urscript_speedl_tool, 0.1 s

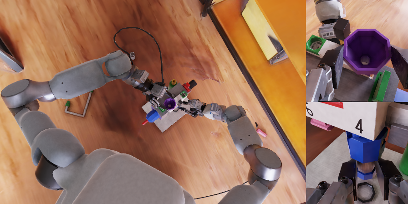R 126 1307 268, -83 49 27, 30 -1 95, 21. L 72 1088 227, 68 63 -37, -47 -1 -88, 50. Camera 1427, 0 98 21, 100 0 0

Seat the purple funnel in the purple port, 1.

speedl(in_tool([0.000, 0.000, 0.000, 0.00, 0.00, 0.00]), a=5) # right
rq_move(255) # right
speedl(in_tool([0.000, 0.000, 0.000, 0.00, 0.00, 0.00]), a=5) # left
rq_move(237) # left
